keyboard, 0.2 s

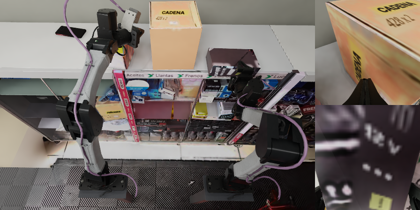R 386 611 585, 4 1 100, 0 100 -1, 88. L -68 450 654, 60 30 74, 78 -4 -62, 0. Camera 643, 0 84 54, 100 0 0

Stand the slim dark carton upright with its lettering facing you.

R> x40
